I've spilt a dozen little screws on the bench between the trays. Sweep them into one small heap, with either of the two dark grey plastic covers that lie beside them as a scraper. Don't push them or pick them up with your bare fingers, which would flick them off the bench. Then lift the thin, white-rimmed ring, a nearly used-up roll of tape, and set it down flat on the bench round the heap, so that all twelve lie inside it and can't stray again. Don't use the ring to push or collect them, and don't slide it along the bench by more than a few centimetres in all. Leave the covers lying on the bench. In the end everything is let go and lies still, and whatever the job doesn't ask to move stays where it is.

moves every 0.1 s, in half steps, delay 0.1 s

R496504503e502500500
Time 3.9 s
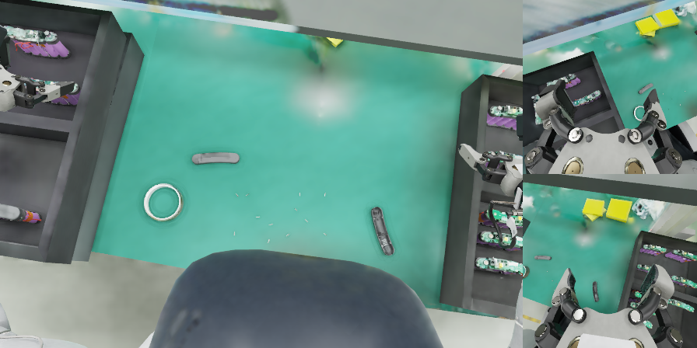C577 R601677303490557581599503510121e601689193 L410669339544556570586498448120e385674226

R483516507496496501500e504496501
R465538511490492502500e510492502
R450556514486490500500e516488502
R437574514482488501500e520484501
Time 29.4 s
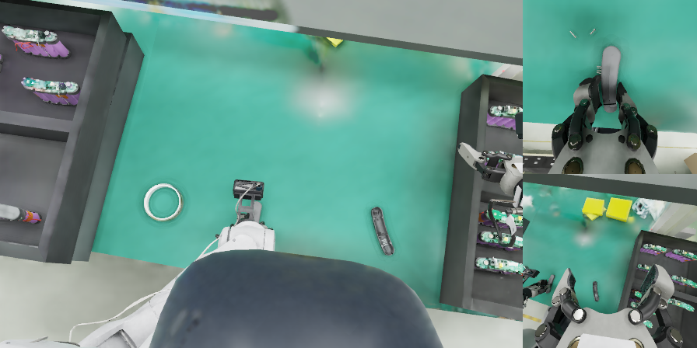C577 R601677304490558581600503509121e626615182 L496766277502597526600499494025e434699209

L497482509500504500490e514500484
L493474517502512500490e510500488
L484472531500522500490
L476472544500534500490
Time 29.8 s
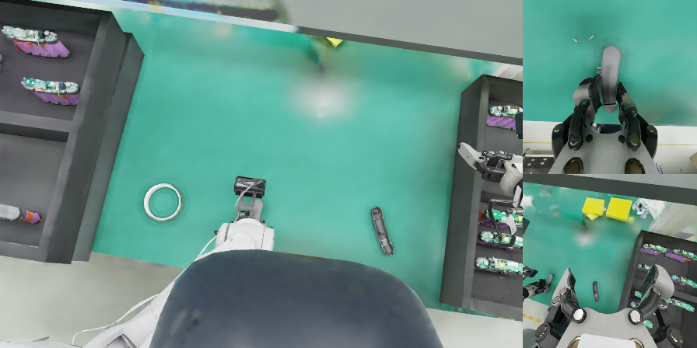C577 R601677304490558581600503509121e626615182 L497762279505597525599499486025e434699209

L472468557502536500490
L471466559502536502490
L472466557502536502490
L473464559502536500490
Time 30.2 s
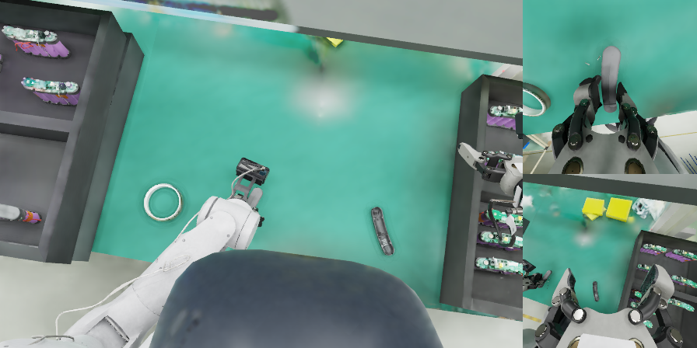C577 R601677304490558581600503509121e626615182 L493756287512597522591499459025e428698218

L474466557502536500490
L473466559502536502490e456478569
L481480537502520502490e467482550
L489492518502506502490
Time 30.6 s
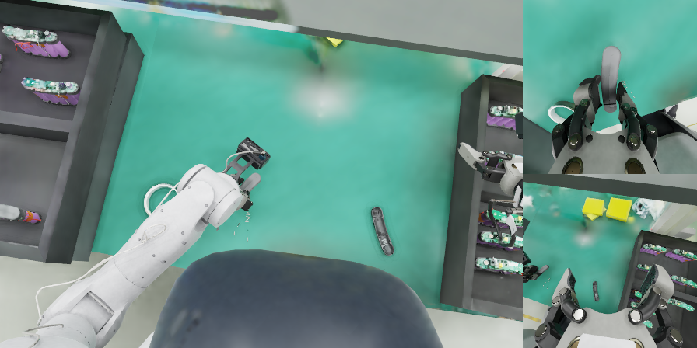C577 R601677304490558581600503509121e626615182 L490750297517597519578498437025e421696228

hold
hold
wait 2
L491516518500510500490
L483532535500520500490
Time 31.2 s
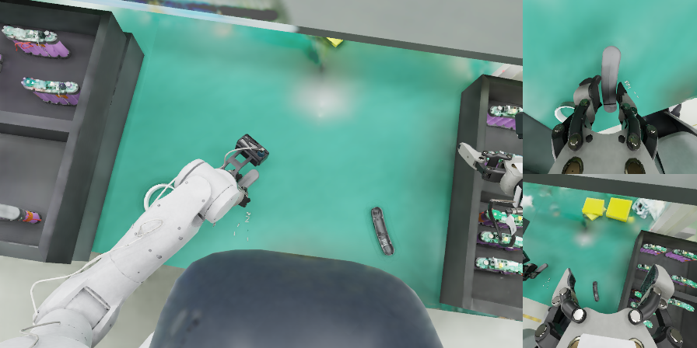C577 R601677304490558581600503509121e626615182 L489750298518596519576498435025e419695231

L475538546500522502490
L475538550500524502490e479478550
L475538550500524502490e480474554
L473540551500526502490
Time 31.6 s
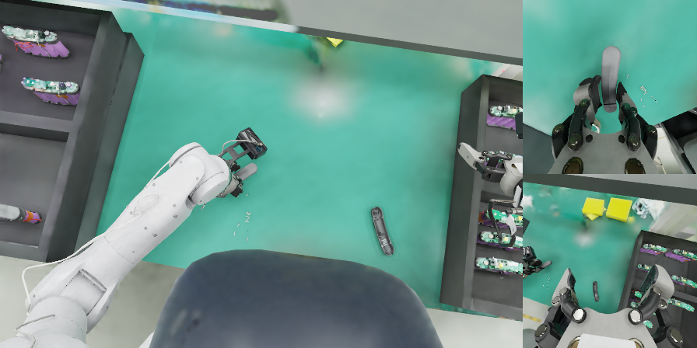C577 R601677304490558581600503509121e626615182 L486757306522596515563498422025e417692238

L478534544500524502490
L478528540500520502490
L487522522500510500490
L493518509
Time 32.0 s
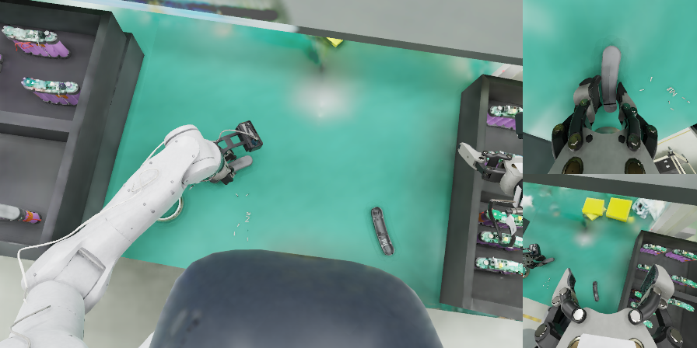C577 R601677304490558581600503509121e626615182 L482764313523596512550499413025e417688245

L503514495500504500490
L507508491500506500490
L513504480500512500490
L521504466500520500490
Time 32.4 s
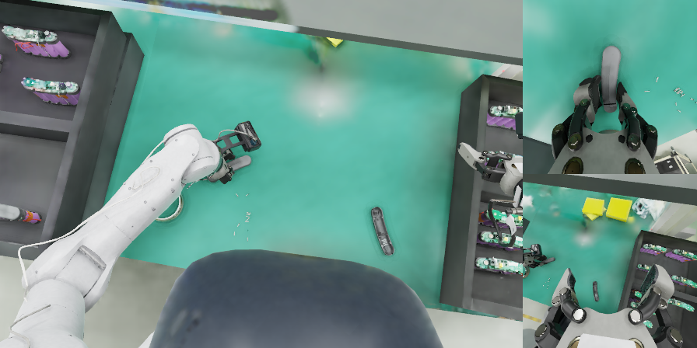C577 R601677304490558581600503509121e626615182 L482766313524596512547499412025e417688246

L524504448500528502490
L524504436500534502490
L522504430498536500490
L518504431498536500490
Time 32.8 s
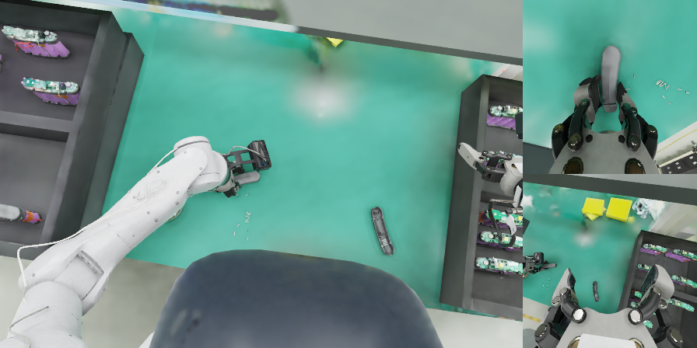C577 R601677304490558581600503509121e626615182 L487766303525596507528500404025e415688244

L511504429500536500490
L509504428500536500490
L503504427500536500490
L501504427498536502490e470486501
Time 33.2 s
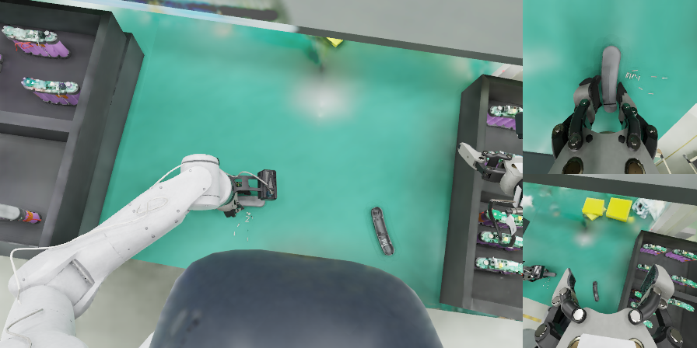C577 R601677304490558581600503509121e626615182 L490766289527596500502500400025e411688242

L496504436498530502490e471482507
L493504444498526500490
L494504458500520500490
L493504471500514502490
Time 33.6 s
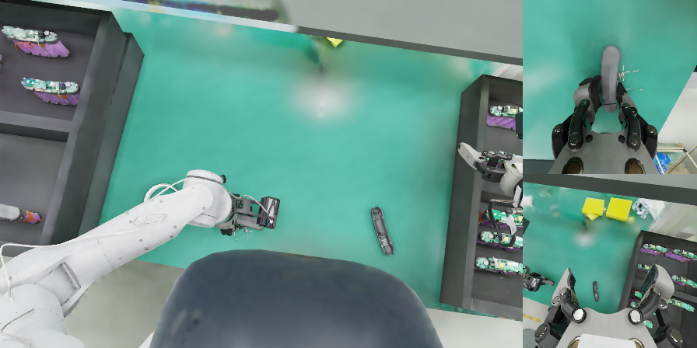C577 R601677304490558581600503509121e626615182 L489766278526596495483500402025e406685242

L497504478498508502490e490488512
L498504484498506500490e490486516
L497498492
L499492496
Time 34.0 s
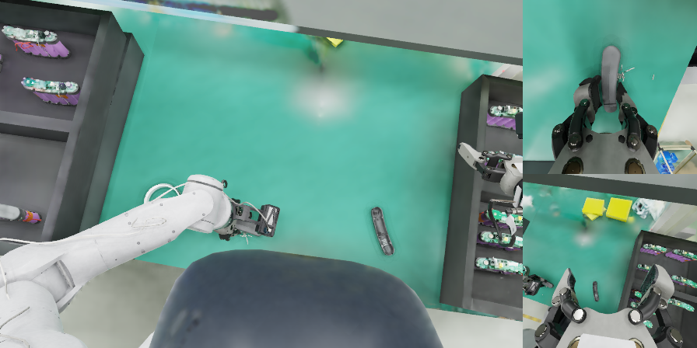C577 R601677304490558581600503509121e626615182 L489766275526596494477499403025e405683244

L497482507500494502490
L495474517502486500490
L480456554502472500490e478476516
L464442584500462500490e475470522
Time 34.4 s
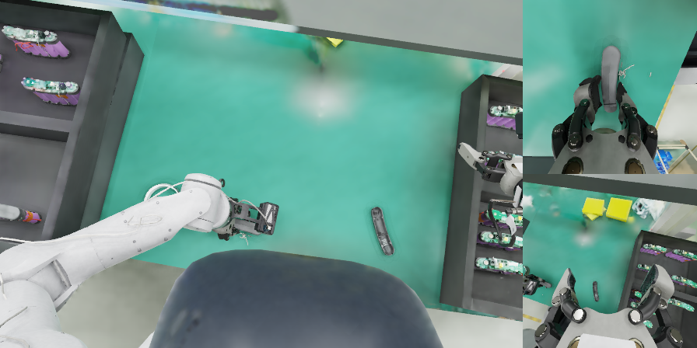C577 R601677304490558581600503509121e626615182 L488762277525597494484498401024e403682245

L456432606504470499490
L457430604504478499490
L474458567502488500490
L492482529
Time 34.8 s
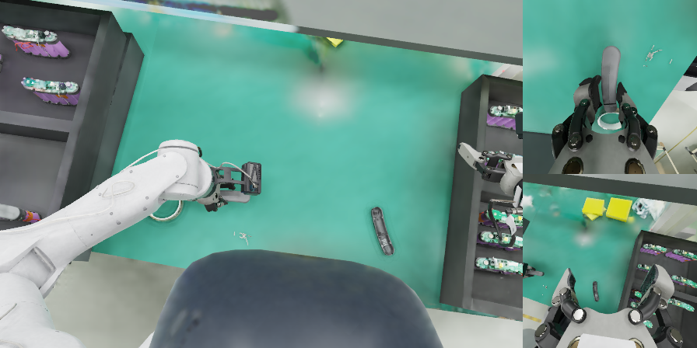C577 R601677304490558581600503509121e626615182 L480751294526597499502498400024e399677249

L501498504
L501498504
L501498504
L501498504
L501498504
hold
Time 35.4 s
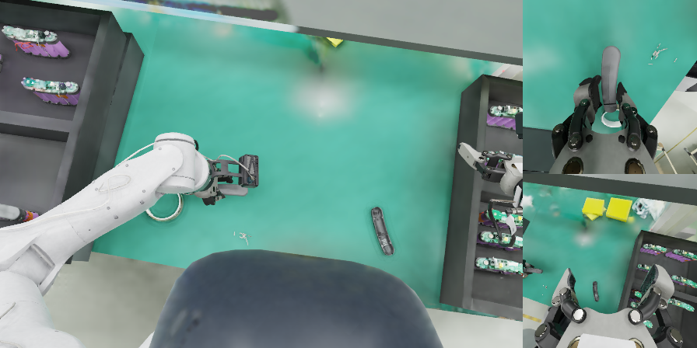C577 R601677304490558581600503509121e626615182 L479750296526597500503499400024e399676250

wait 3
L510514484500504500490
L519530469500508500490
L525542452500512500490
L524548446498514502490
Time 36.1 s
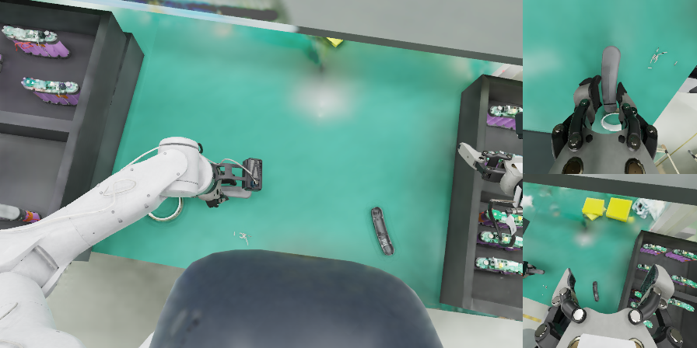C577 R601677304490558581600503509121e626615182 L482752294527596500501500400024e400677249

L524546446498516502490
L526546445498514500490
L523540450498512500490
L519536453496512503490
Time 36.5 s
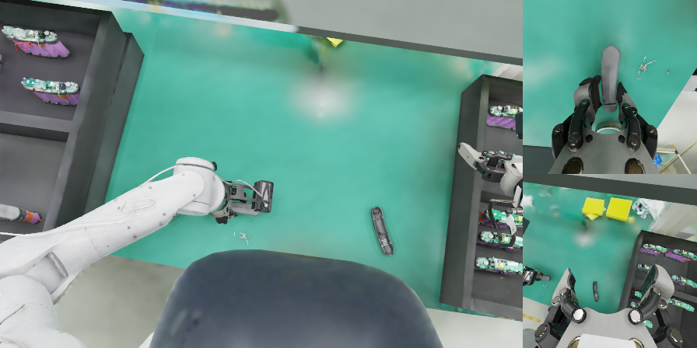C577 R601677304490558581600503509121e626615182 L487760285527596498491500400024e403681247

L512528470498508502490
L504522483
L496516486
L497514482
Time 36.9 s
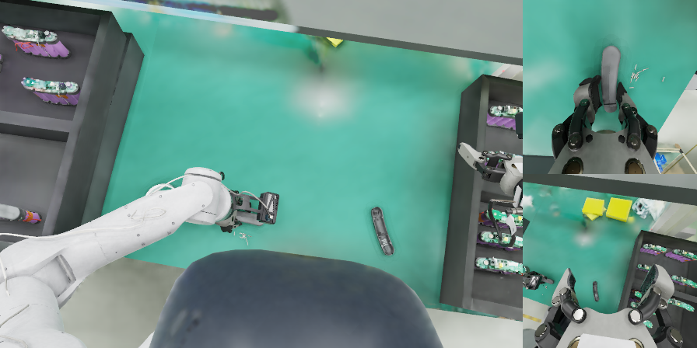C577 R601677304490558581600503509121e626615182 L489765281526596497488500401024e405683246

L496510472
L495506466
L493504467e485494496
L493504469498504500490e486494498
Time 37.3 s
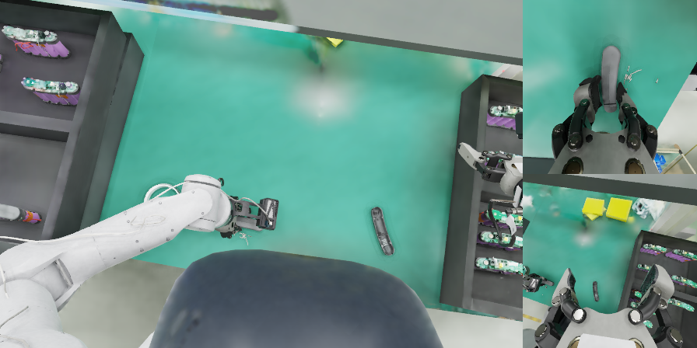C577 R601677304490558581600503509121e626615182 L489766277526596497488500401024e404683244

L493504469
L493504471
L494506473
L494504473
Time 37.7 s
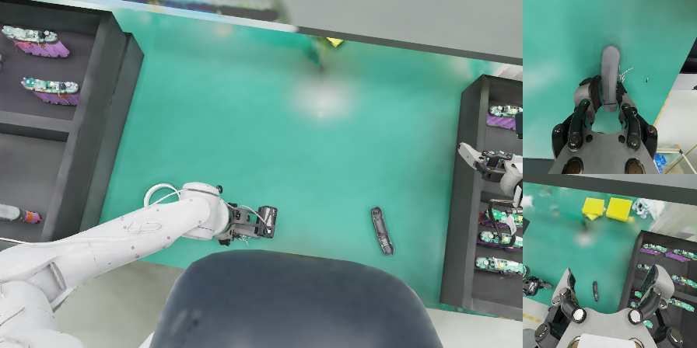C577 R601677304490558581600503509121e626615182 L488765273527596496487500401025e402682244

L494506473
L494506473
L492508477
L492508477498504502490
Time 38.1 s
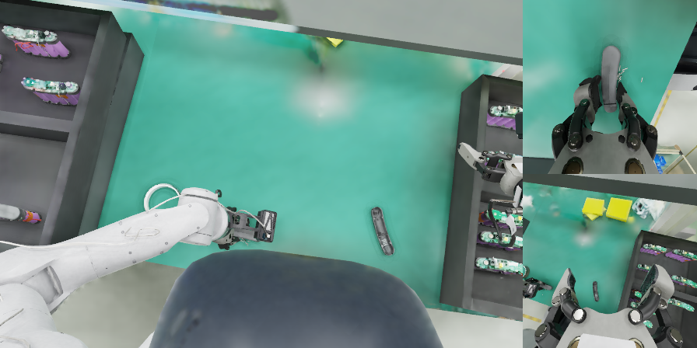C577 R601677304490558581600503509121e626615182 L488765271527596497487500401025e401682242

L494502485
L494496489
L494486501498494502490
L494478513498488502490
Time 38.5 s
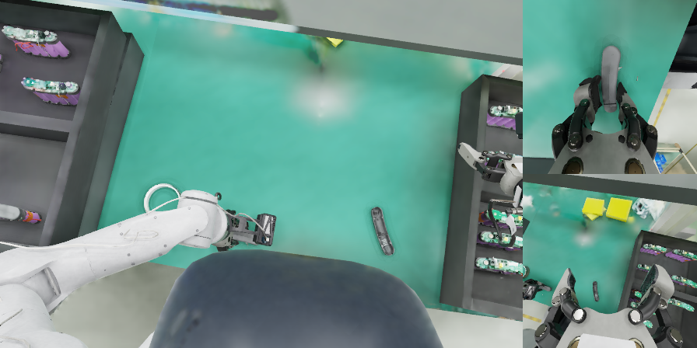C577 R601677304490558581600503509121e626615182 L487764269526596496486499401025e400681242

L482458551500476500490
L468442584502468500490
L459434603504480499490
L461434601502494500490
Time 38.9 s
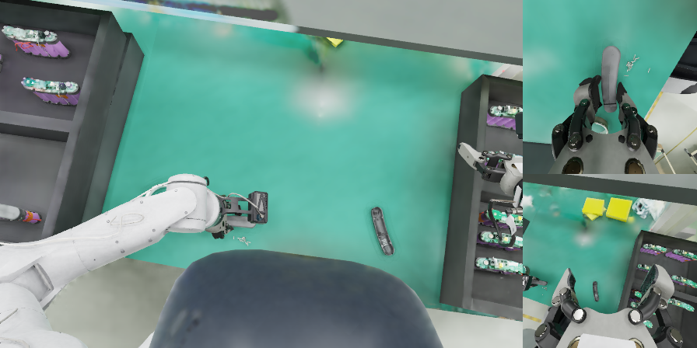C577 R601677304490558581600503509121e626615182 L483756280526596499502498400025e398679244

L474460565
L490486528
hold
hold
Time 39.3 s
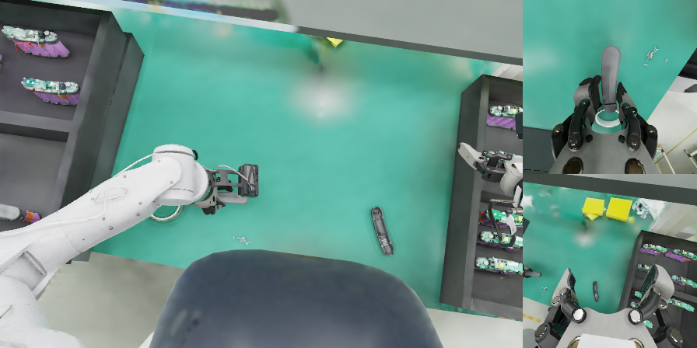C577 R601677304490558581600503509121e626615182 L479749291526596500504499400025e397675248

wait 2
L492512515
L487524534
L483532547
L483532549
L483532547
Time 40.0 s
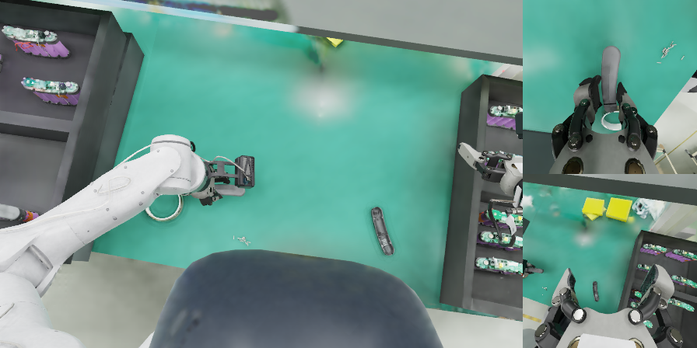C577 R601677304490558581600503509121e626615182 L477754297527596500504499400025e399676250

L485532545
L490520528
L491518524
L493518523e509490521
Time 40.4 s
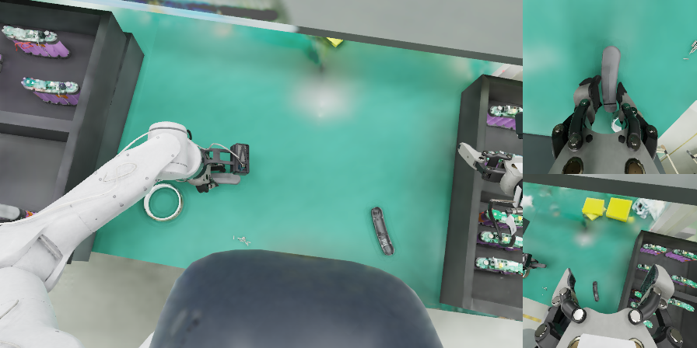C577 R601677304490558581600503509121e626615182 L474759305526596500504499400025e402676252

L491520524e508486523
L491514520
L492514515
L496512511
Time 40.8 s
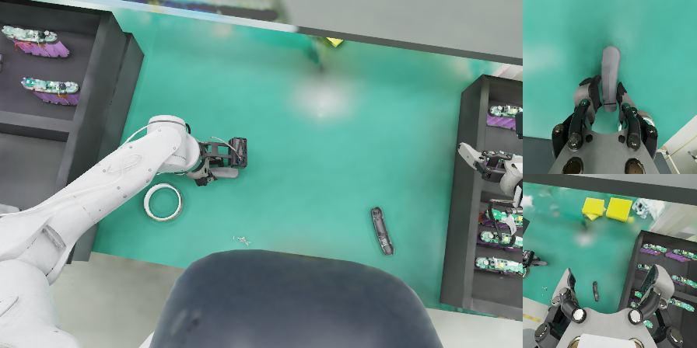C577 R601677304490558581600503509121e626615182 L473762309526596500504499400025e404675256

L497512509
L497512509
L497512507e502488516
L495510507e501484518
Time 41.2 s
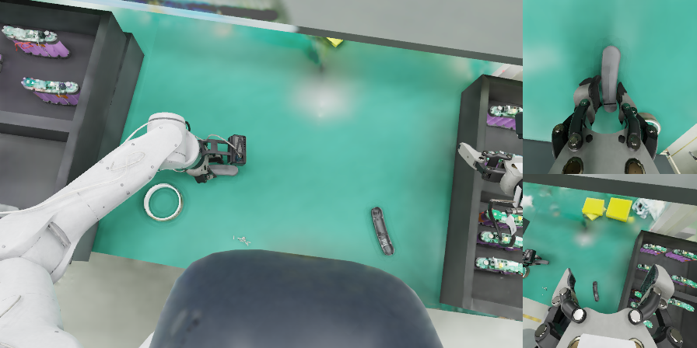C577 R601677304490558581600503509121e626615182 L473764311527596500504499400024e405675257

L493506507
L496504503
hold
hold
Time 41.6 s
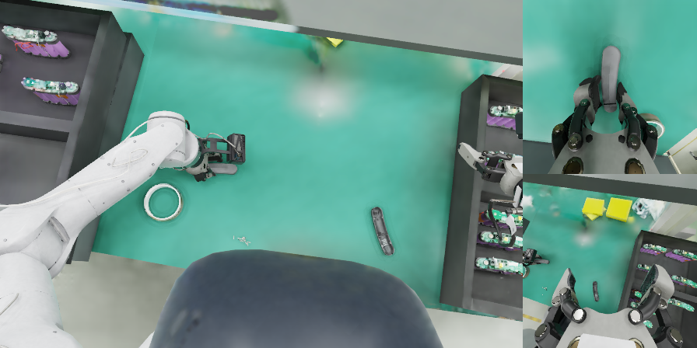C577 R601677304490558581600503509121e626615182 L472765312526597500504499400024e405673259

hold
L500502498500500500516
L500502500500500500516
L500494500500500500514
L500484500
L492470499501502506500
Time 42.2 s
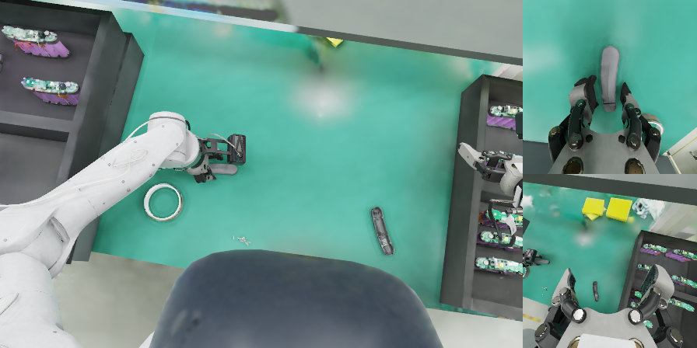C577 R601677304490558581600503509121e626615182 L472765312526597500504499400039e405673259

L484462498502502514500e486472514
L462456492502506524500e480466517
L439456483500510536500
L432454480502506524500
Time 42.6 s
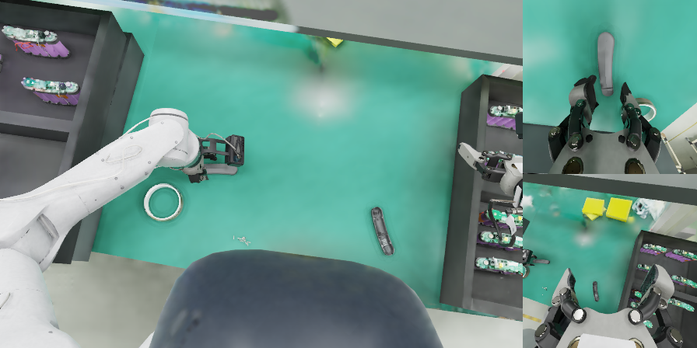C577 R601677304490558581600503509121e626615182 L466758310512599499501499400039e401668260

L436452479501502506500
L430484480
L441510485
L453520485
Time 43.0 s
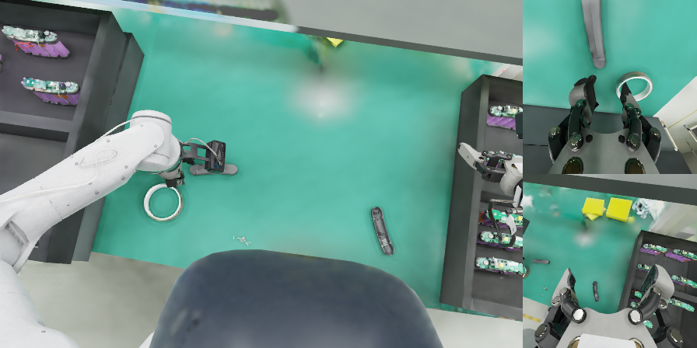C577 R601677304490558581600503509121e626615182 L453753306506600499499499400039e393663258

L472512492
L479510493e488486498
L477510493e486484498
L471510492
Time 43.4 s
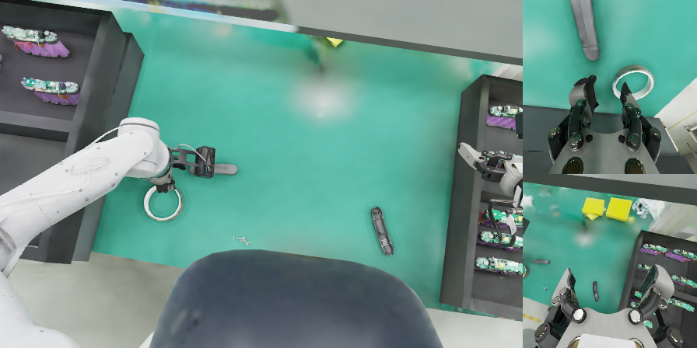C577 R601677304490558581600503509121e626615182 L448755304506600499499499400039e390661255

L479508493
L483508493
L483508493
L485508494
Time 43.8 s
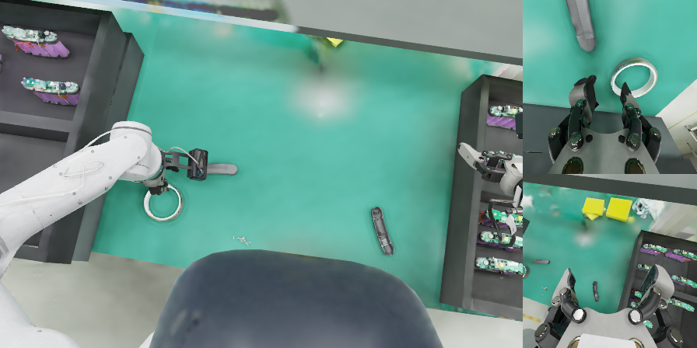C577 R601677304490558581600503509121e626615182 L444757303506600500500500400039e388660254

L485508494
L485508492
L487506494
L493504497
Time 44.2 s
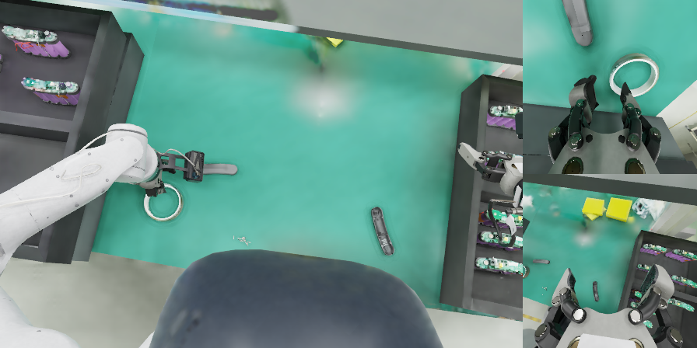C577 R601677304490558581600503509121e626615182 L442758302506600500499500400039e387659253

L496502499e499490504
L496502499e499490504
L496498501
hold
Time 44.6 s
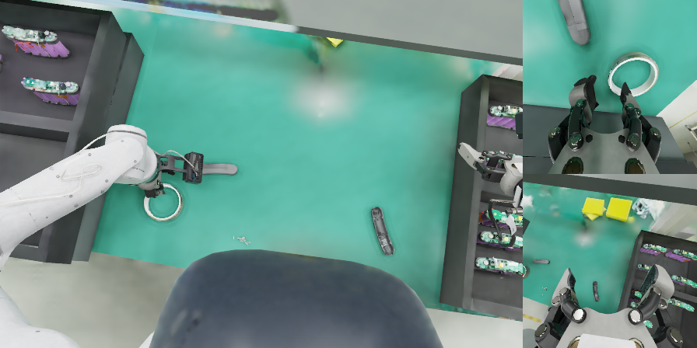C577 R601677304490558581600503509121e626615182 L442758301506600499499499400039e387658254

hold
hold
hold
hold
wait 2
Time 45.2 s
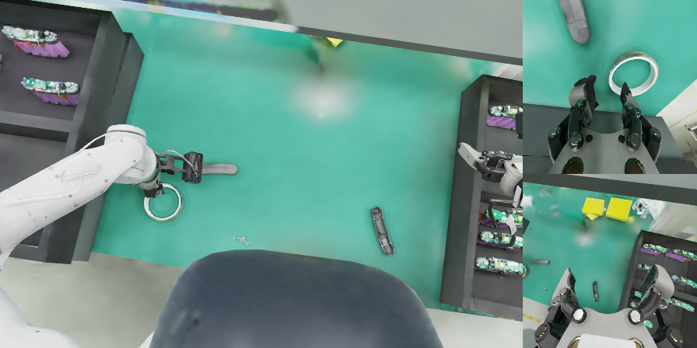C577 R601677304490558581600503509121e626615182 L441758302506600499499499400039e387658254

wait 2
L499516496500500500492
L499530494500500500492
L497536492498500502488
L497536492498500502492
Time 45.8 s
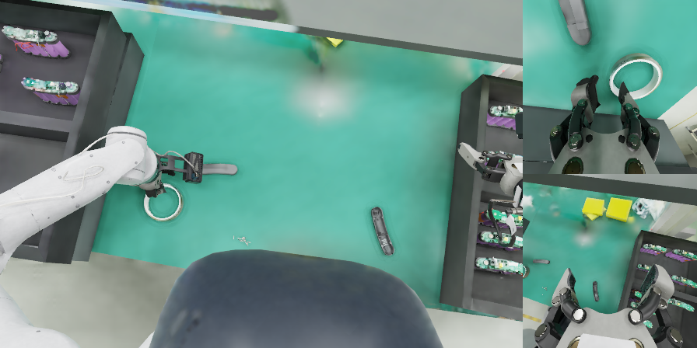C577 R601677304490558581600503509121e626615182 L441761302506600500500500400031e387659254

L499524496500500500484
L499514494500500500487
L497508496500502502478
L497506496498502502484
